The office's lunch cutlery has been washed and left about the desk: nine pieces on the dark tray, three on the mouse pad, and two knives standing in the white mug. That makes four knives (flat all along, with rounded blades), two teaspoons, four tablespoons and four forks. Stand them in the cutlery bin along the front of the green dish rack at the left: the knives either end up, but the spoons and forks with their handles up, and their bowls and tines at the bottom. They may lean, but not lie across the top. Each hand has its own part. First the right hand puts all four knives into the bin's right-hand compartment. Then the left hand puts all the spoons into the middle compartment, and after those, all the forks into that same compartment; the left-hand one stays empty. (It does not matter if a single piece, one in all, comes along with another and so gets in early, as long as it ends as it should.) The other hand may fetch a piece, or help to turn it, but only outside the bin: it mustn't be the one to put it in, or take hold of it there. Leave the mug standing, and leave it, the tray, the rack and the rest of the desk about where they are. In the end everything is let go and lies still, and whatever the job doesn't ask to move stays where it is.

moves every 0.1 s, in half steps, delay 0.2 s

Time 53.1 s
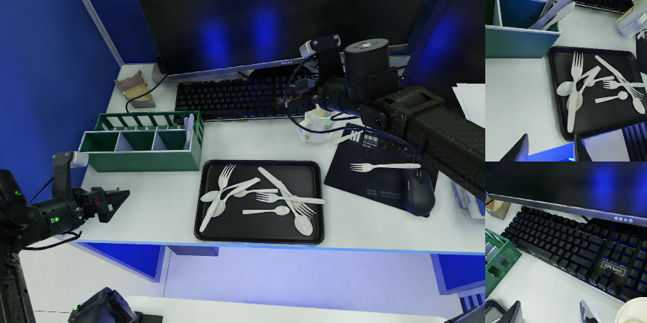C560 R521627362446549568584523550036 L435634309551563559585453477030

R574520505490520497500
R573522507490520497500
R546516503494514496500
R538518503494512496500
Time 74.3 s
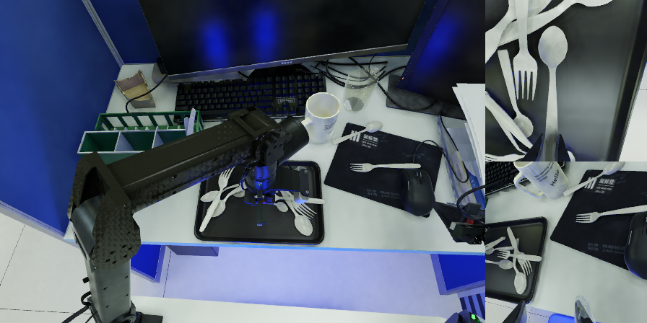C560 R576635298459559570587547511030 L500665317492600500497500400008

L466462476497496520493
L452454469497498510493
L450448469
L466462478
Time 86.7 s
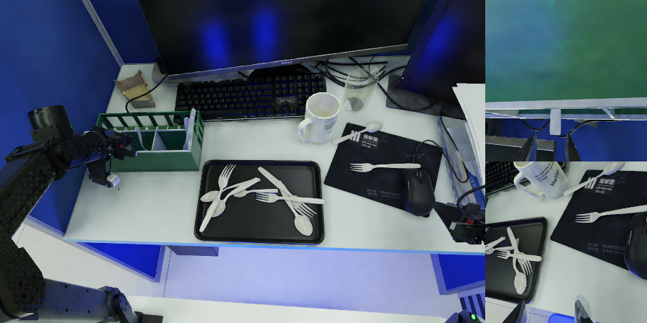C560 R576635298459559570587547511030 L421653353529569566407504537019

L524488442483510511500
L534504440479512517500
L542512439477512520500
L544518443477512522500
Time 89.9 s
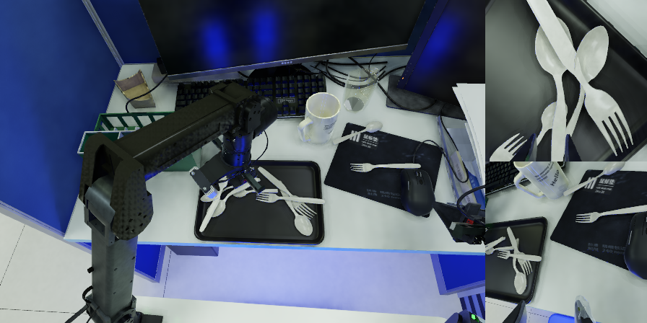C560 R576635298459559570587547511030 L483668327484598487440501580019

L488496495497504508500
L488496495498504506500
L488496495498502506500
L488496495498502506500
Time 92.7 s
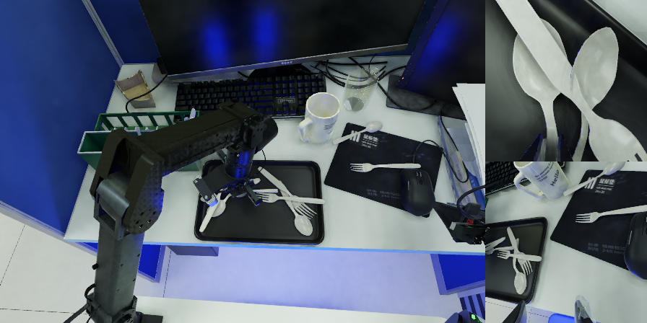C560 R576635298459559570587547511030 L481680326480597487444500583010

L511464507530500466491
L515464511530500464491
L515466511530500464491
L517466511530502464491
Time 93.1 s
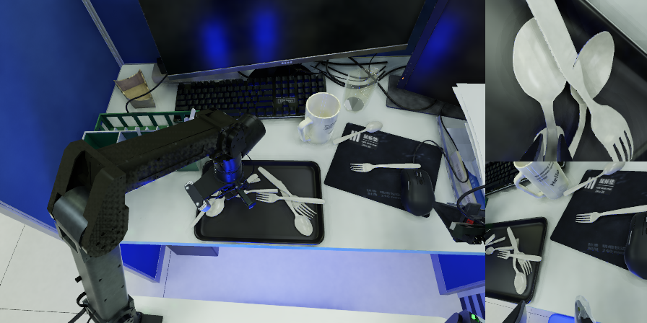C560 R576635298459559570587547511030 L480676326494600501444496583010

L517464511530502464491
L517464511532502462491
L517466511532500462491
L519466513532500462491
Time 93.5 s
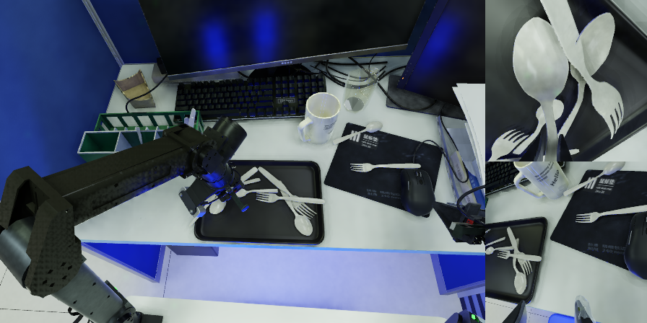C560 R576635298459559570587547511030 L481671326514597518443493582010

L521462515530502464491
L521458517528502466491
L525442520519502477491
L530428522511502487491
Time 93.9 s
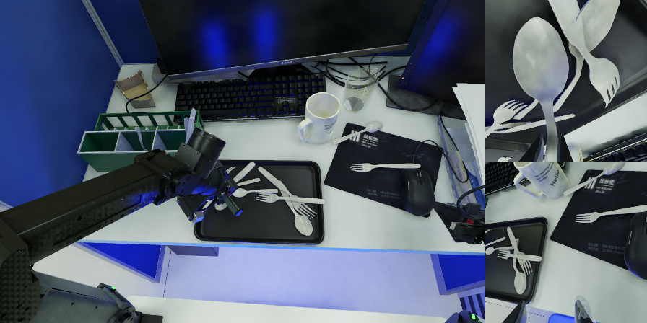C560 R576635298459559570587547511030 L482667327533588534441491580010

L521444515506502494491
L510474503
L504494498
L506492502
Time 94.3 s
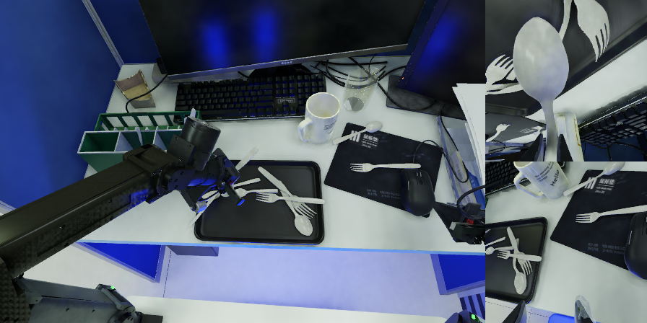C560 R576635298459559570587547511030 L485658330538583540441489580010

L506490502
L506490502
L506492502
L504492504
L504494504
L504494502
hold
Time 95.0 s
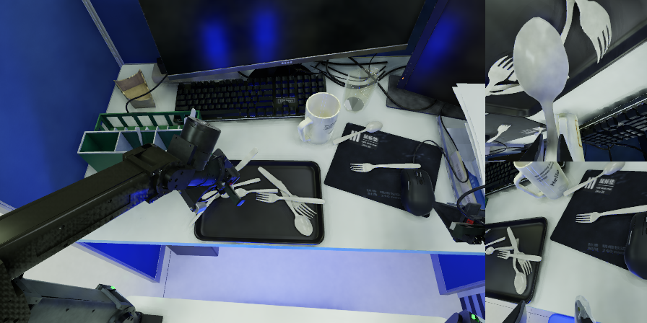C560 R576635298459559570587547511030 L486658330539583539441490580010

hold
hold
hold
L488496501502498502491
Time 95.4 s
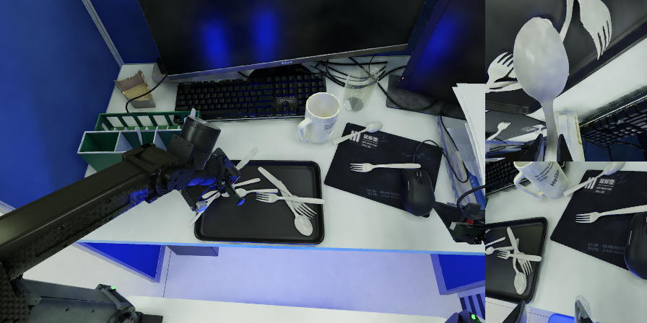C560 R576635298459559570587547511030 L486658330539583539441490580010

L476494500504496506491
L452488499509492511491
L430488499511488519491
L420482497513488519491
L420478497513488517491
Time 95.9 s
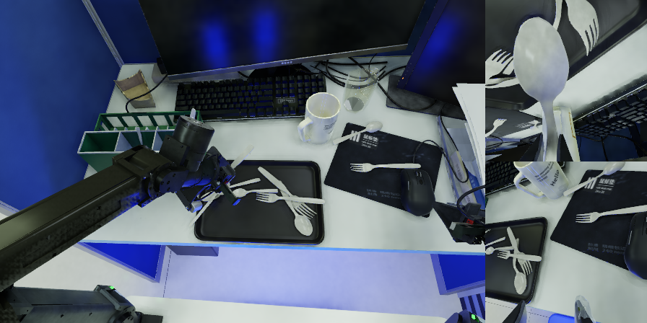C560 R576635298459559570587547511030 L482654330537582544439485578010

L424476497515490513491
L426472499517492511491
L428468501518494505491
L430466503520494501491
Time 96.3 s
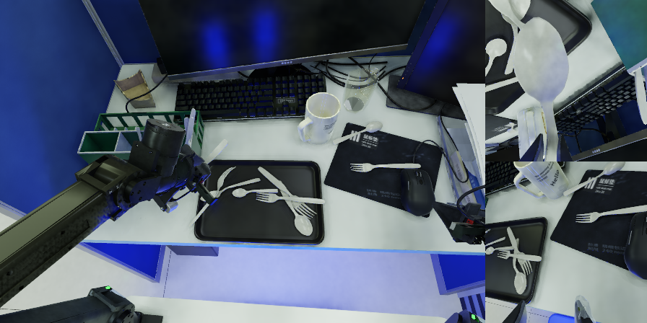C560 R576635298459559570587547511030 L468648330528578555435473571010

L434466504522498493491
L438466508523500488491
L439466514523500486491
L439468516523500484491
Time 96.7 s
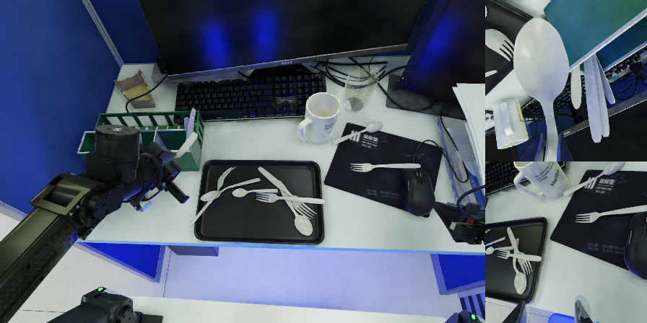C560 R576635298459559570587547511030 L455641331527569567430466563010

L437474518521498485491
L437478518521496485491
L437480524517494481491
L438480528515492479491
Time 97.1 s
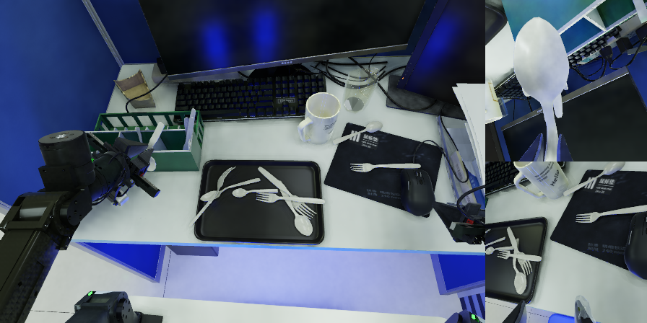C560 R576635298459559570587547511030 L442635334531556577424466556010

L442484536509490477491
L443486540506488474491
L447488550502488470491
L452486557502488468491
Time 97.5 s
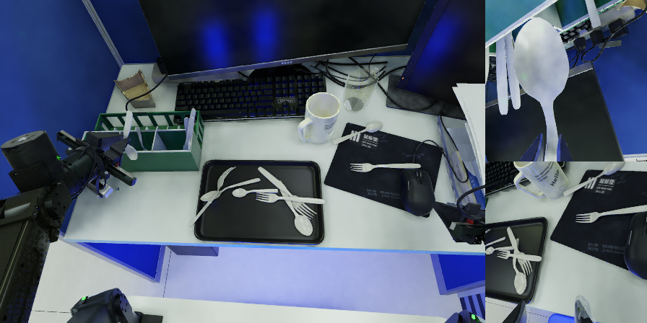C560 R576635298459559570587547511030 L430632339532546583416473547010

L462490559498490468491
L468494558496490468491
L479498553496492472491
L485502547496494474491
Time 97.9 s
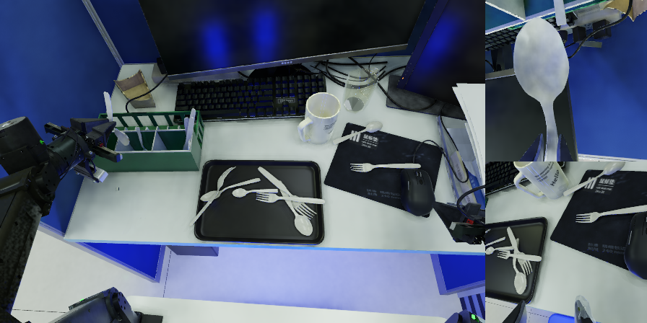C560 R576635298459559570587547511030 L422631350534541585409491540010

L490510535499496482491
L492520527499498486491
L493534514499498492491
L494548506
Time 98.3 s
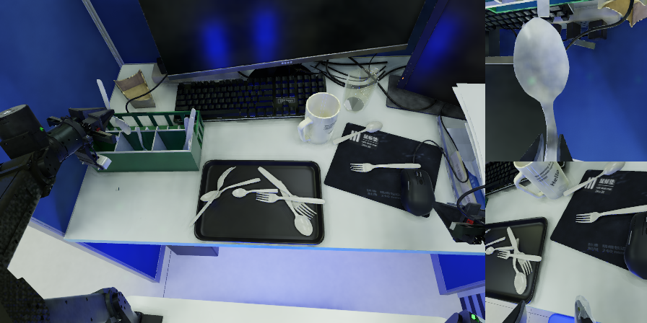C560 R576635298459559570587547511030 L419633358535538585407505536010

L492558501
L490558501
L492538501
L494530502
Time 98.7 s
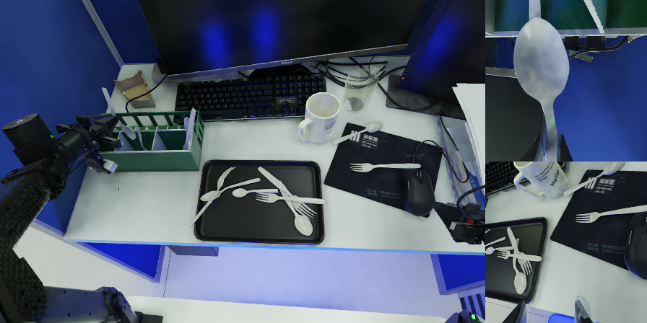C560 R576635298459559570587547511030 L418642359536538585407508536010

L496530500
L496536498
L496524498
L496518500
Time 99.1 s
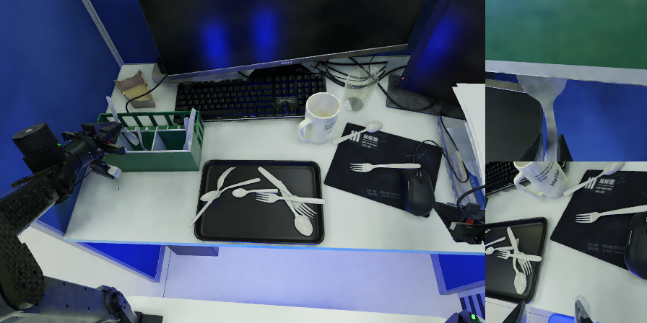C560 R576635298459559570587547511030 L417648359536538586407508535010

L496518500
L498520498
L498520498
L498520498
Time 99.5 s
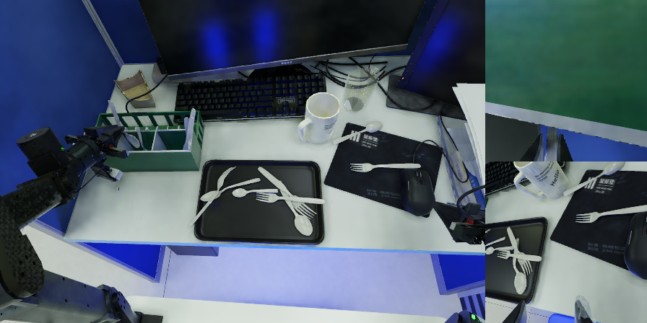C560 R576635298459559570587547511030 L416651359536537586407508535010

L498520498
L498512498
L498506498
L500504498
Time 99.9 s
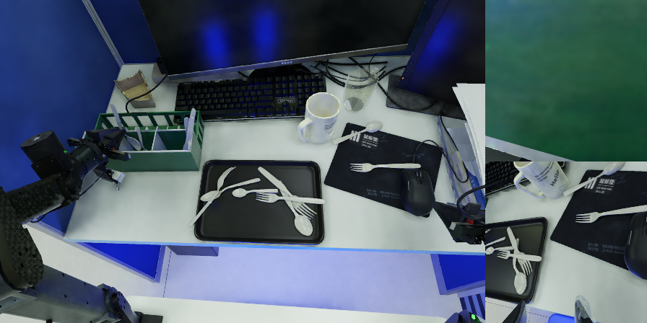C560 R576635298459559570587547511030 L416654359536537586407508535010

L500504498
L500504498
L500504498
L500504498
hold
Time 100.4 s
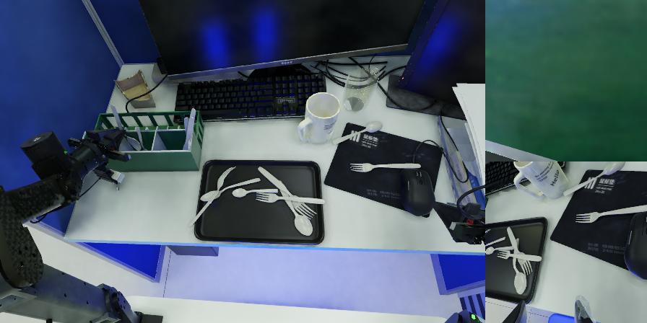C560 R576635298459559570587547511030 L416654359536537586407508536010

hold
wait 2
L500500500500500500516
L500500500500500500516
L498494494500500500513
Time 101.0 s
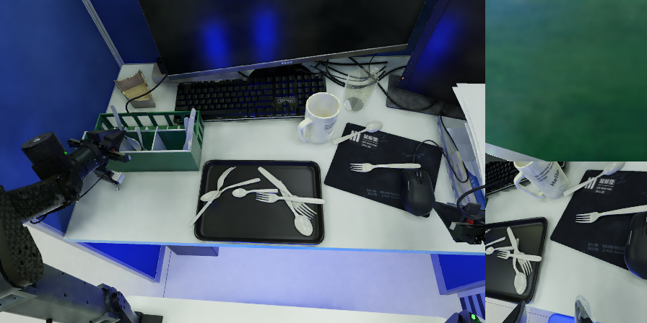C560 R576635298459559570587547511030 L416654359536537586407508536011

L493488486
L490476471
L489466459
L495462450494504502500
